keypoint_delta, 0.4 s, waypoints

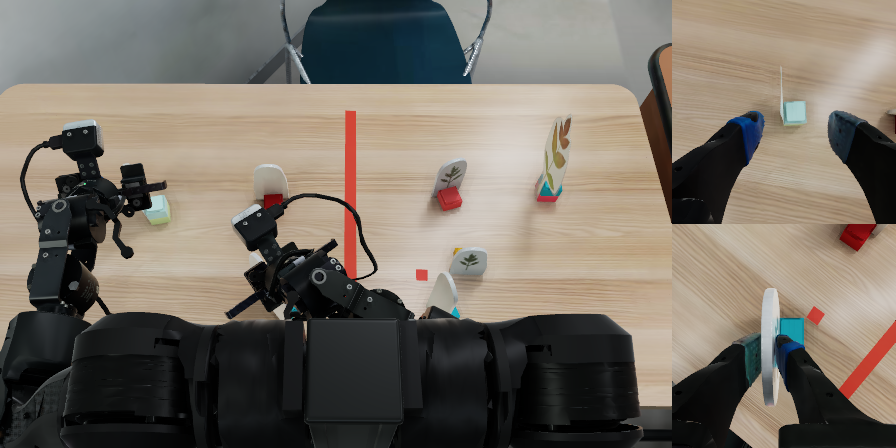R -99 800 341, -38 82 43, 78 3 62, 6. L -313 768 472, -7 70 72, 99 -6 15, 45. Camera 940, 0 89 46, 100 0 0

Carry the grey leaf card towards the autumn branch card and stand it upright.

R499471500504498505495498498 L500500500504500500495501499
